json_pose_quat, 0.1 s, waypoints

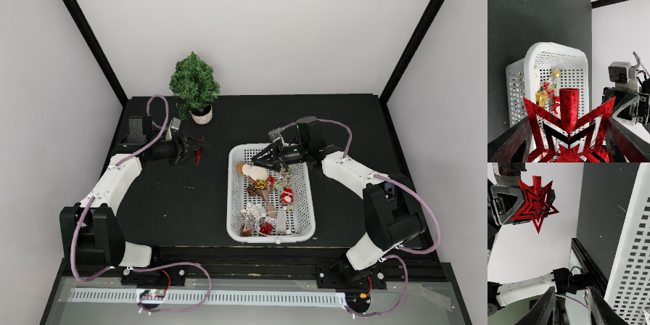R 293 -17 203, -3 96 -26, 10 -26 -96, 24. L 333 164 217, 37 -82 -43, -3 -47 88, 52. Camera -182 -16 941, 54 4 -84, 2 -100 -4
{"right": {"position": [0.293, -0.017, 0.203], "rotation": [0.606, -0.794, -0.047, -0.018], "gripper": 0.024}, "left": {"position": [0.333, 0.164, 0.217], "rotation": [0.506, 0.841, 0.087, 0.170], "gripper": 0.052}}

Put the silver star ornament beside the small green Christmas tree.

{"right": {"position": [0.275, -0.027, 0.189], "rotation": [0.559, -0.825, -0.082, -0.005], "gripper": 0.023}, "left": {"position": [0.346, 0.199, 0.201], "rotation": [0.430, 0.882, 0.089, 0.169], "gripper": 0.047}}
